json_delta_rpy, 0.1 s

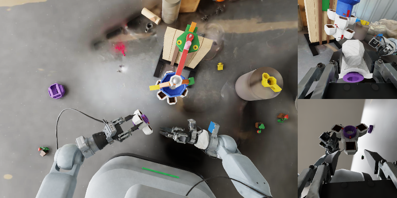R 208 31 185, 0 100 10, 24 9 -97, 56. L 236 139 245, 65 -71 -25, -66 -70 28, 40. Camera 289 69 967, 5 7 -100, 23 -97 -5

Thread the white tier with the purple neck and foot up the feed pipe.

{"right": {"grip": 0.55}, "left": {"position": {"x": 0.4, "y": -2.5, "z": -2.0}, "rotation": {"roll": -1.1, "pitch": -0.2, "yaw": 0.3}, "grip": 0.00}}
